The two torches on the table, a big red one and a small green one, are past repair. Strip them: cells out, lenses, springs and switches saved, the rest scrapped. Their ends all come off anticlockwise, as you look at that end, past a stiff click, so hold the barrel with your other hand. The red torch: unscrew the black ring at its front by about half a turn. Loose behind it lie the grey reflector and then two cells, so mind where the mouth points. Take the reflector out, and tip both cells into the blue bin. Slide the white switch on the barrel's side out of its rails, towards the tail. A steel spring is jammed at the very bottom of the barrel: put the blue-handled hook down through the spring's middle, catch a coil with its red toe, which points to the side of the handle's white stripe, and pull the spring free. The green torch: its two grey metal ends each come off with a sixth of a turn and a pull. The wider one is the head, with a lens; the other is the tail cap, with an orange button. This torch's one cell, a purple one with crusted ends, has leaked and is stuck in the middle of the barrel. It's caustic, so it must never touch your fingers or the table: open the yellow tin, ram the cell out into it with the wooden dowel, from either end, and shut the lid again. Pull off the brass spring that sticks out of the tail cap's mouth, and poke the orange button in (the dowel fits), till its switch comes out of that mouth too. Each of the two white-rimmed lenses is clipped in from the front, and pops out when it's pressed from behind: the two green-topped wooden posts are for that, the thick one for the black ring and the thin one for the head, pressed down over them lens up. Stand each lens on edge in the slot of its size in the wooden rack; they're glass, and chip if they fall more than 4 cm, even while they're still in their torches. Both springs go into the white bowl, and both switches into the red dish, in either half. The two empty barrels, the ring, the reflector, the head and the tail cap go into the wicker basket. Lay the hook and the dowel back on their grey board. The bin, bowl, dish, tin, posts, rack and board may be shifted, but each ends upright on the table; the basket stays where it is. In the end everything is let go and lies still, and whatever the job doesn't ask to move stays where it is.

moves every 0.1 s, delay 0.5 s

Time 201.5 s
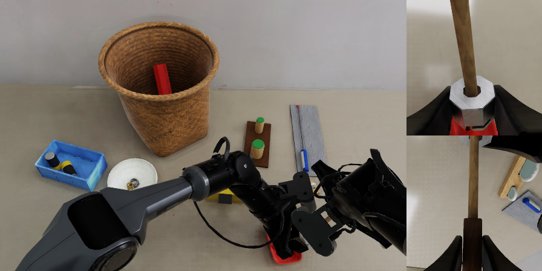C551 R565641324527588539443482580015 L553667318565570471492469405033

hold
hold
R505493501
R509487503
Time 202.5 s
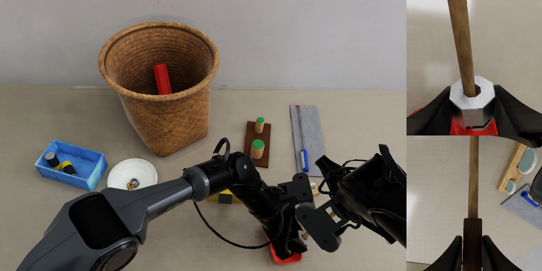C551 R568638326527588540443482580015 L552668318564571471492468405033

hold
R499501498
R498501498
hold
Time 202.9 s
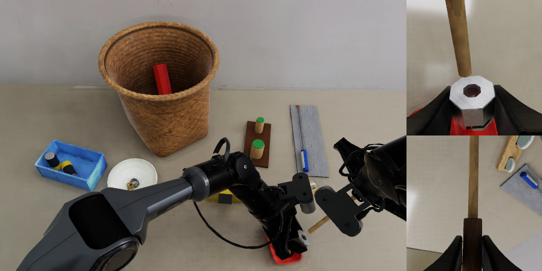C551 R573630328528587540443481580015 L552668318564571471492468405033

hold
hold
hold
L496492501
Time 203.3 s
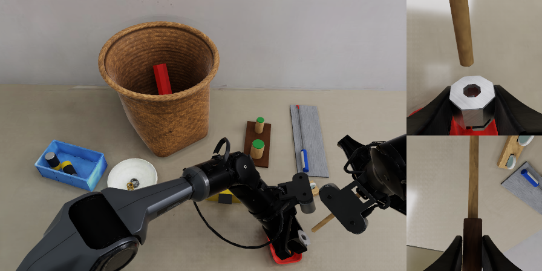C551 R574629328527588540443482580015 L552668318564571471492468405033

L491484502
L484471508503499500490
L480458515506498500490
L476448531514496501490
L473444541519495502490
L470444549522492503490
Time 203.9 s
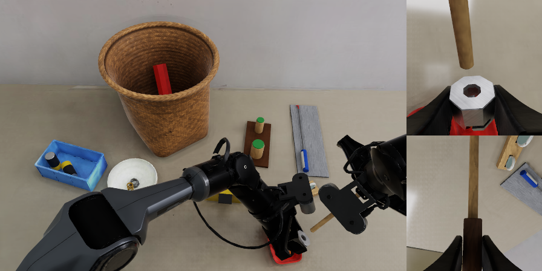C551 R574629328527588540443481580015 L552668317564571470492468406033

L469442553524490503490
L467441556525487503490
L466441557524485503490
L464442559524482502490
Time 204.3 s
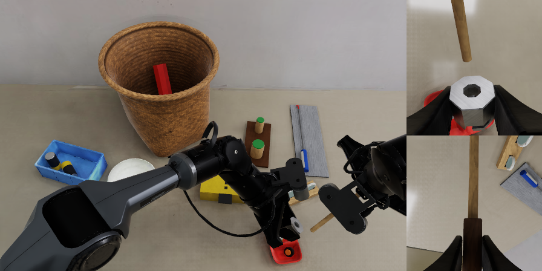C551 R574629328527588540443481580015 L546657323563574476493475403033

L463442560523479501490
L461442560522477499490
L460442560521475497490
L458442560521473495490
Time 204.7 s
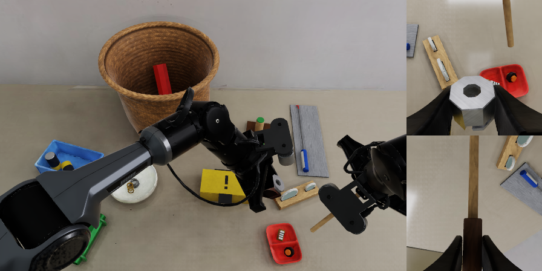C551 R574629328527588540443481580015 L536641339560580500502498400033

L456443560521471493490
L455444561520469490490
L454446562520468487490
L453451564520466482490
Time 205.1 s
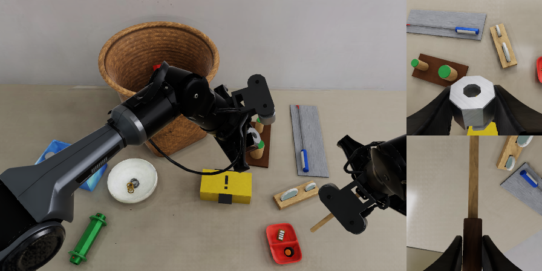C551 R574629328527588540443481580015 L525627358554579530522521405033

L453455564520466479490
L455466564519467474490
L458479564518469471490
L460495559515474469490
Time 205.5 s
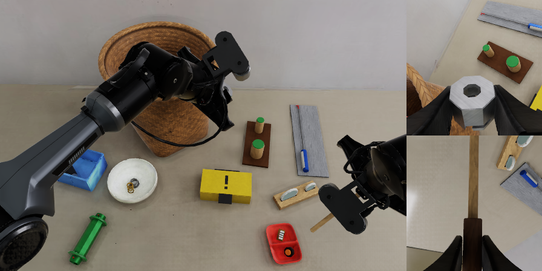C551 R574629328527588540443481580015 L513615375545570555547534419033

L461506554513479469490
L466517541506484475490
L470526531499489481490
L483536518489494491490
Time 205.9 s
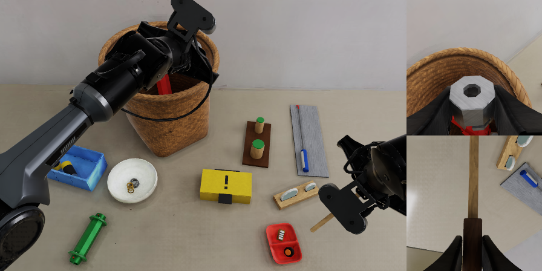C551 R574629328527588540443481580015 L495603399527548584584531455033

L493541510483498497490
L500541505479500500490
L503540502478502502490
L504533499482503502490
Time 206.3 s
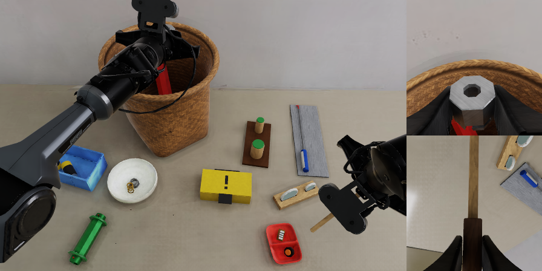C551 R574629328527588540443481580015 L483607415515534593598509481033

L504527497485504502490
L501513499492502501490
hold
L499492502
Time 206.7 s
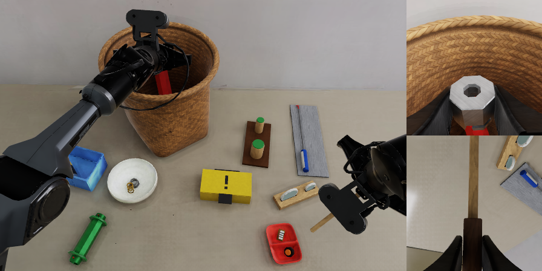C551 R574629328527588540443481580015 L478625420510553584599499488033

L499489504504501499490
L499489504504501499490
L499489504504501499490
L499490502
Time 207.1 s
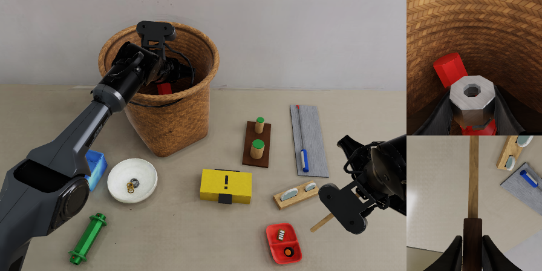C551 R574629328527588540443481580015 L479637418511568573599499486033

L500493501
L500496500
hold
hold
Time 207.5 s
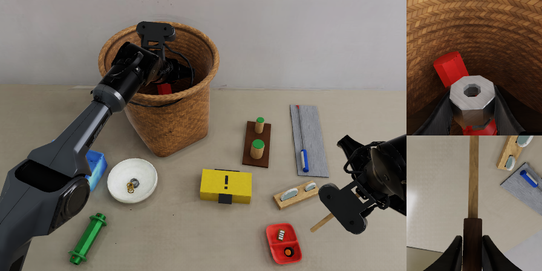C551 R574629328527588540443481580015 L479637418511568572599500485033

hold
hold
hold
hold
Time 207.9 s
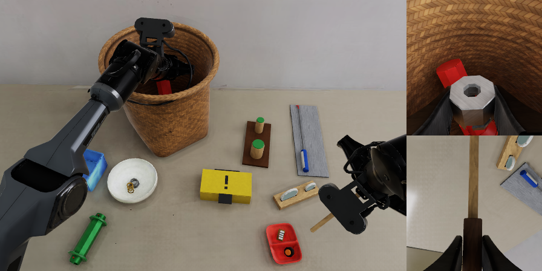C551 R574629328527588540443481580015 L479635419512566574599499485033

L500500500500500500518
L500500500500500500518
L500491501504499500514
L499483501508499499500
L499464501518498498500
L499447501526498497500
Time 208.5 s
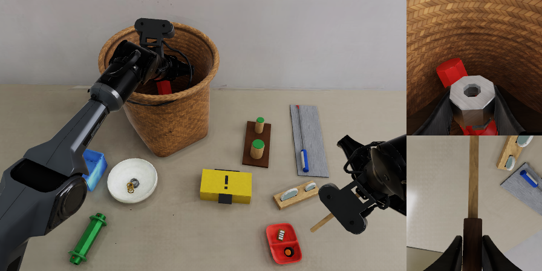C551 R574629328527588540443481580015 L479635418512566574599499485033

L508442494526499496500
L521445485523500495500
L536463469513500495500
L546479457504499495500
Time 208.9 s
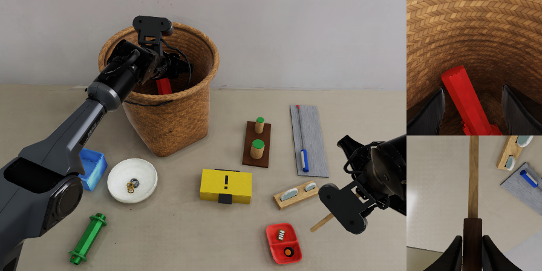C551 R574629328527588540443481580015 L478631419512562578599500485049

L549490446498498496500
L547495440495497497500
L541498437496497498500
L536499436497498499500
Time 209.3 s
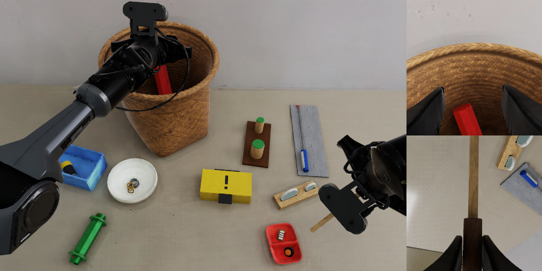C551 R574629328527588540443481580015 L480612417512538592599499487049

L532512438497500500492
L530523441497502501492
L526541449494503501480
L523553456492503502483
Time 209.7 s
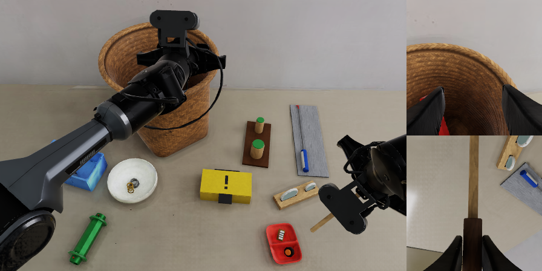C551 R574629328527588540443481580015 L496606399515537592599494487049

L518562461490502503474
L516566463488501503481
L513570464487500503484
L510574464486499504493
